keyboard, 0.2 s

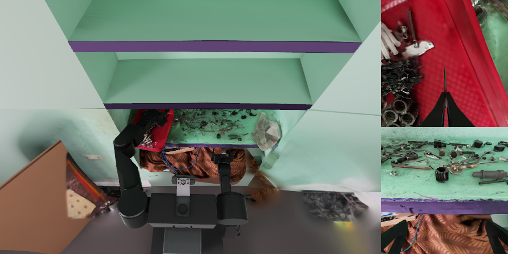R 203 1245 608, 1 34 94, 100 0 -1, 99. L -206 1217 802, 12 98 16, 79 0 -62, 3. Camera 1258, 0 84 54, 100 0 0

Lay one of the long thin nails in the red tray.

L> a1 f4 x3
